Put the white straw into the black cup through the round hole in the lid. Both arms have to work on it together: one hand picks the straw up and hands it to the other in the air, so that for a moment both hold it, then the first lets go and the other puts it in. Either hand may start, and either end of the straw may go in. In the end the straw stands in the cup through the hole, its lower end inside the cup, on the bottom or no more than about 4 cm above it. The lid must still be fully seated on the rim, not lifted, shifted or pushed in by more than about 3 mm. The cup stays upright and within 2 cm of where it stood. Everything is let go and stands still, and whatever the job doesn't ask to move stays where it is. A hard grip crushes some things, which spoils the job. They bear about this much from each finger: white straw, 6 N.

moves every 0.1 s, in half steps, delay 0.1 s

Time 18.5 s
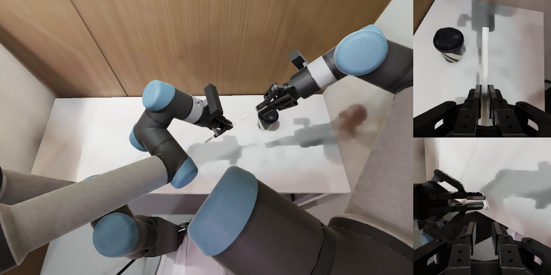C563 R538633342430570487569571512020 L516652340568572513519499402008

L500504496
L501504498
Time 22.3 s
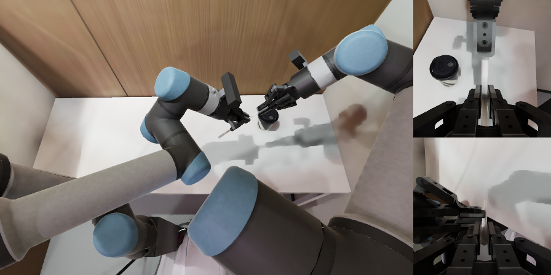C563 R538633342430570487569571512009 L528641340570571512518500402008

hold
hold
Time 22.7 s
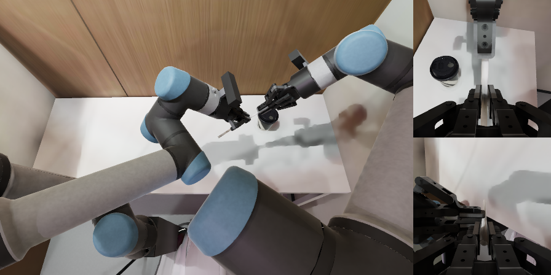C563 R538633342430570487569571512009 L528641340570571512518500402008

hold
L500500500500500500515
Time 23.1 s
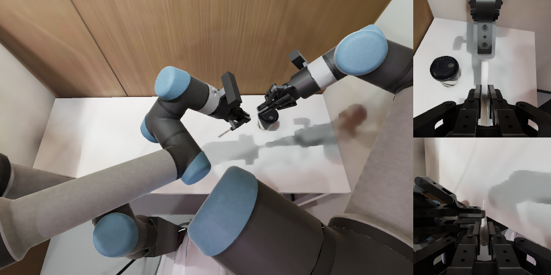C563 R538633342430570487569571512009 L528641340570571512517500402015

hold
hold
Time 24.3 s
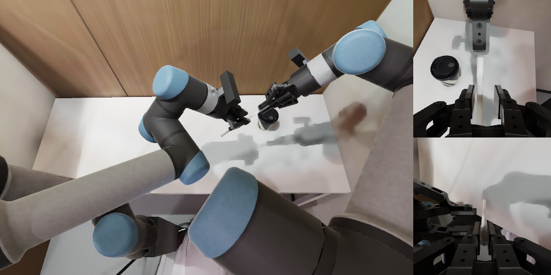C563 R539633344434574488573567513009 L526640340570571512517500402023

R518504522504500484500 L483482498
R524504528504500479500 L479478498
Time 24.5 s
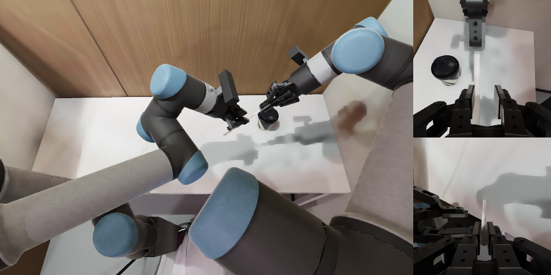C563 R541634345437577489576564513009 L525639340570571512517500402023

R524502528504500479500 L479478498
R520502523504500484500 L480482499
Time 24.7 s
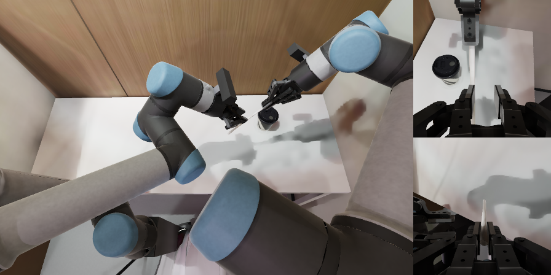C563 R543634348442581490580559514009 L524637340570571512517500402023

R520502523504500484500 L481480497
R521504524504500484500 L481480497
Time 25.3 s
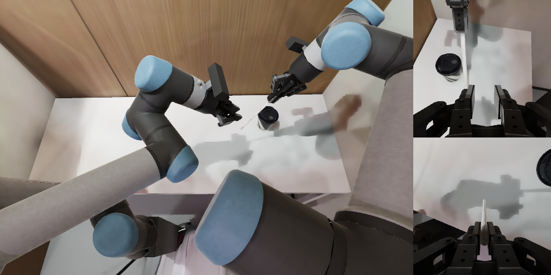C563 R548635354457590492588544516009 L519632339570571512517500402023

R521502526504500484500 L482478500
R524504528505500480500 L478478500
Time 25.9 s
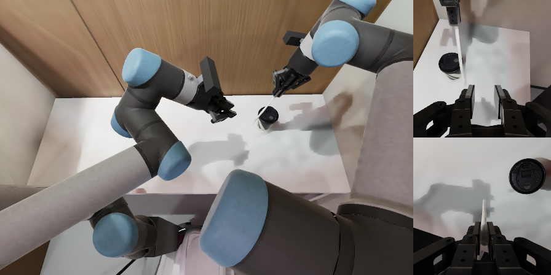C563 R554636360472596495594528517009 L514627339570571512517500402023

R520502523504500484500 L498496499
R519502521503500486500
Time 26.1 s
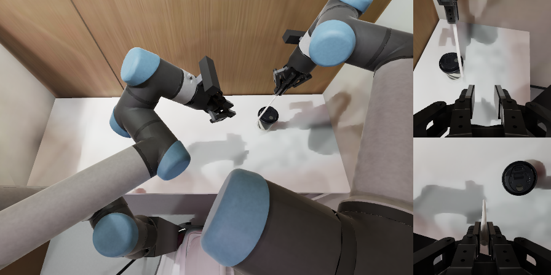C563 R556637362476597496596524516009 L514627339570571512517500402023

R517502520503500486500
R513500518504500488500
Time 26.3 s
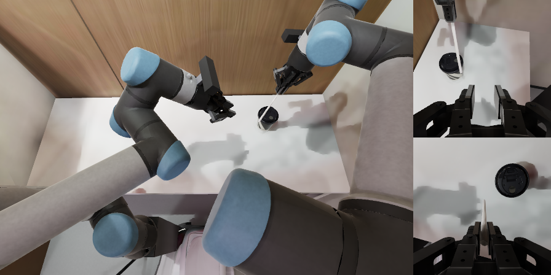C563 R557637364481598496597519517009 L514627339570571512517500402023

R511500514503500490500
R510500512502500492500
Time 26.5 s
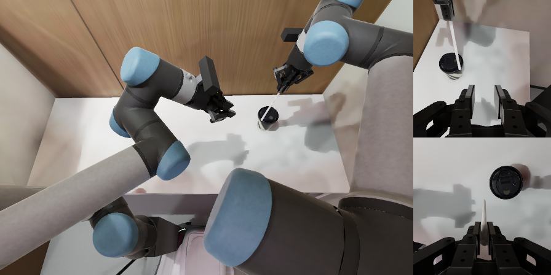C563 R558637365485599497597516517009 L514627339570571512517500402023

R510502512502500492500
R509502513502500492500
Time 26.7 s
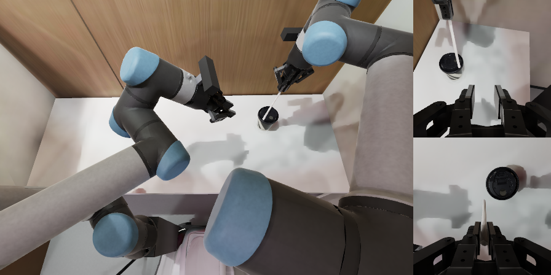C563 R559637366487599498598513517009 L514627339570571512517500402023

R509500513502500492500
R508502511501500494500
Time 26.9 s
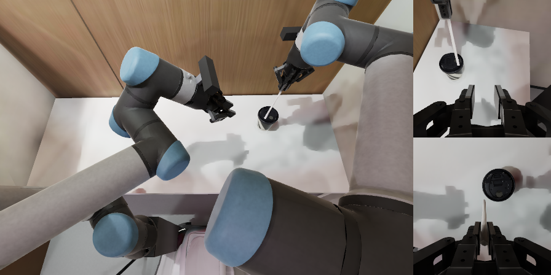C563 R560637367489599498598511517009 L514627339570571512517500402023

R509500509
R507502508500500496500
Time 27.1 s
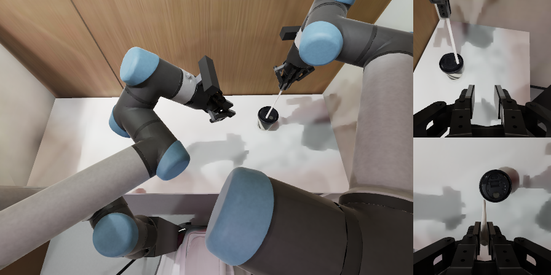C563 R561637368491600498598509517009 L514627339570571512517500402023

R507500508501500494500
R505500507501500494500
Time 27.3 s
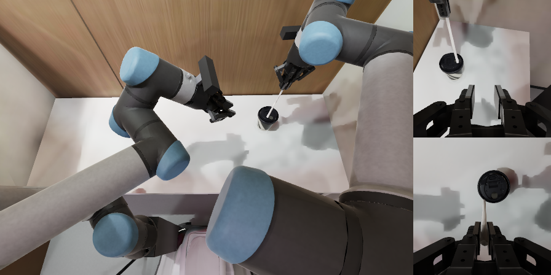C563 R561637369493600498598508517009 L514627339570571512517500402023

R505500507
R504502506501500498500
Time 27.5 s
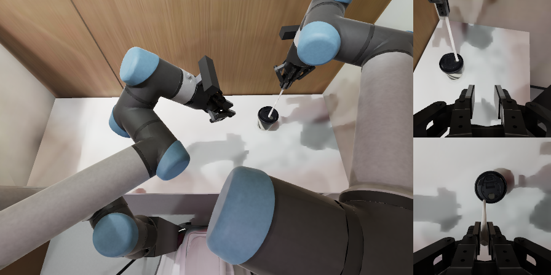C563 R562637369494600499598506517009 L514627339570571512517500402023

R505500507502500496500
R505500507
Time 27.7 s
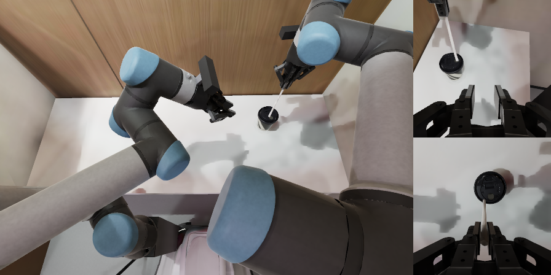C563 R562638370495600499598505518009 L514627339570571512517500402023

R504500504500500496500
R504502506
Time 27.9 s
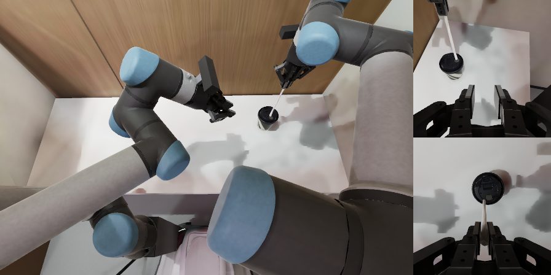C563 R562638370496600499598504518009 L514627339570571512517500402023

R504500506500500496500
R505500507
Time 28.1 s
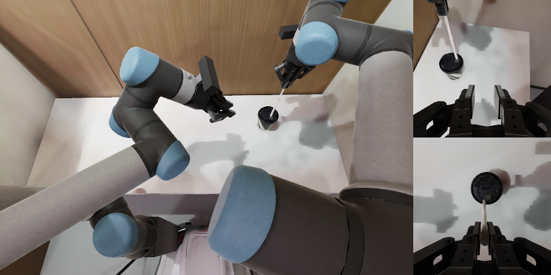C563 R563638370497600499598503518009 L514627339570571512517500402023

R504500506502502496500
R505500507
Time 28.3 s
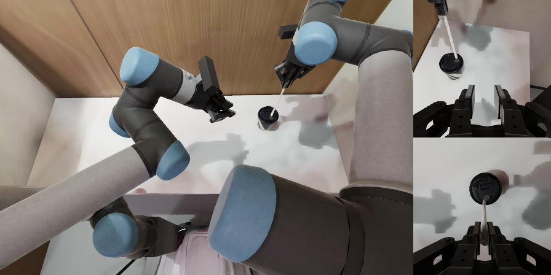C563 R563638371498600499598502518009 L514627339570571512517500402023

R504500506502500496500
R503500504
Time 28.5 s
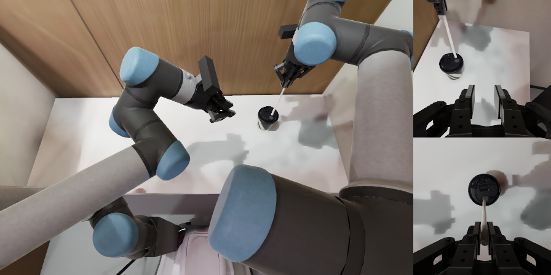C563 R563638371499600500599501517009 L514627339570571512517500402023

hold
hold
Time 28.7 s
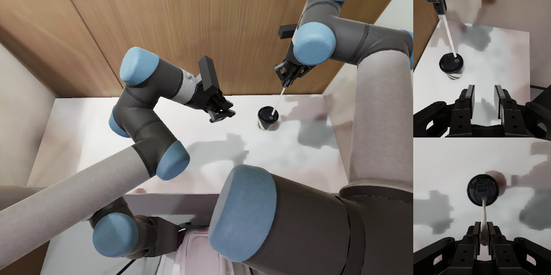C563 R563638371500600500598500518009 L514627339570571512517500402023

hold
R503506499
R502512496
R502522496
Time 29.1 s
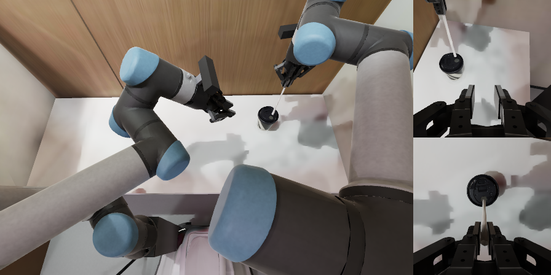C563 R564638371500600500598500518009 L514627339570571512517500402023

R501526498
R502530501
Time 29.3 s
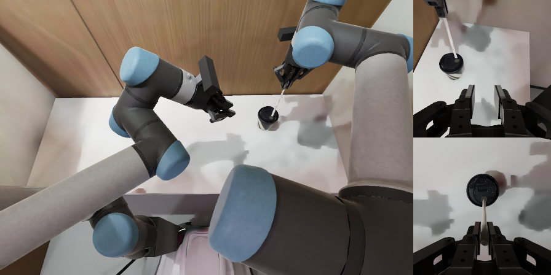C563 R564640371500600500598500518009 L514627339570571512517500402023

R502532501
R501528498
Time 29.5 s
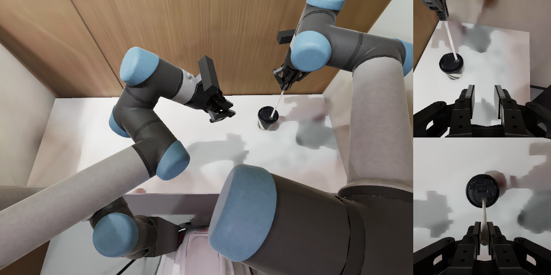C563 R564643371500600500598500518009 L514627339570571512517500402023

R501528498
R501530498
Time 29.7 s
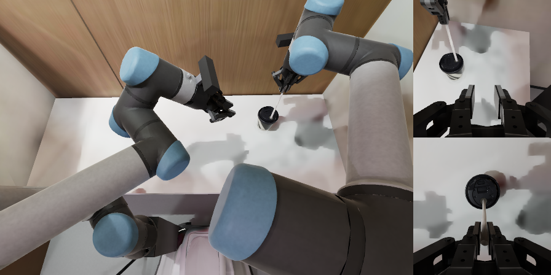C563 R564645371500600500598500518009 L514627339570571512517500402023

R503534499
R501536498
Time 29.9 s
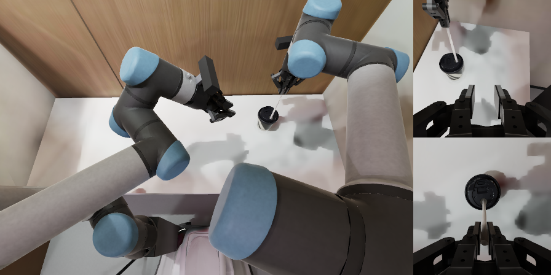C563 R564648371500600500598500518009 L514627339570571512517500402023

R503534499
R500534500
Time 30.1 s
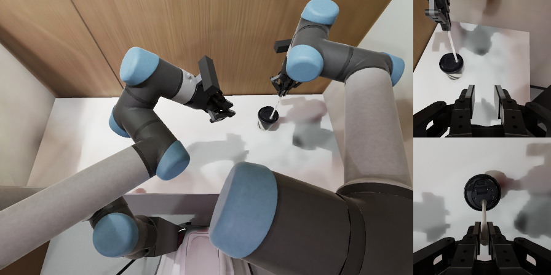C563 R564651371500600500598500518009 L514627339570571512517500402023

R502532501
R500530500
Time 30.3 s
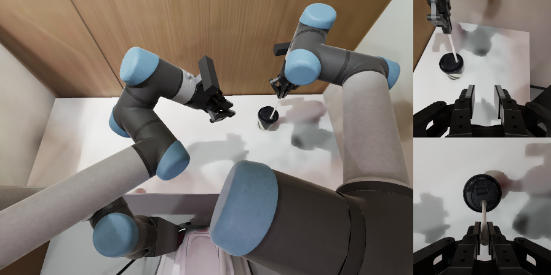C563 R564654371500600500598500518009 L514627339570571512517500402023

R501528498
R501526498
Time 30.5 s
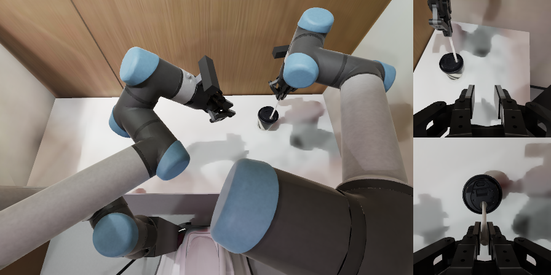C563 R564656371500600500598500518009 L514627339570571512517500402023

R501524498
R500520500
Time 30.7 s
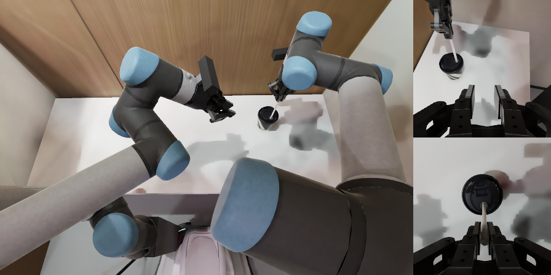C563 R564658371500600500598500518009 L514627339570571512517500402023

R501518498
R503518499
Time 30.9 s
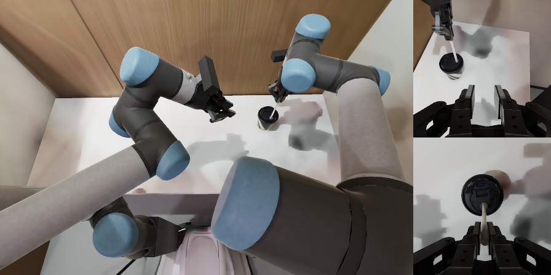C563 R564660371500600500598500518009 L514627339570571512517500402023

R501516498
R500516500
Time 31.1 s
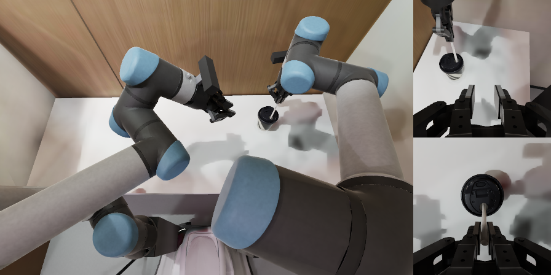C563 R564661371500600500598500518009 L514627339570571512517500402023

R500510500
R500510500
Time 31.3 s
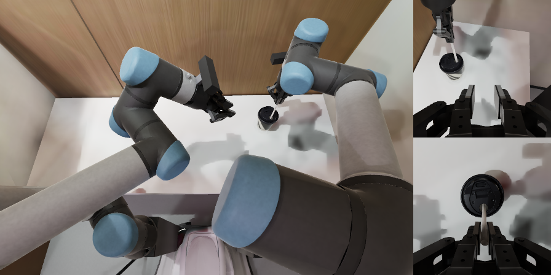C563 R564662371500600500598500518009 L514627339570571512517500402023

R501510498
R501512498
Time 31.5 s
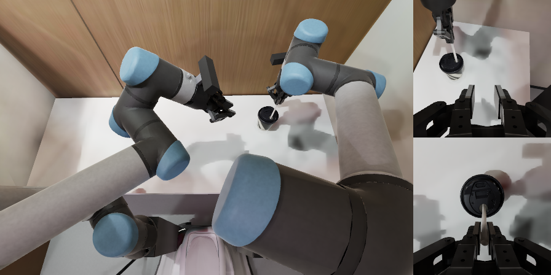C563 R564663371500600500598500518009 L514627339570571512517500402023

R500510500
R500508500
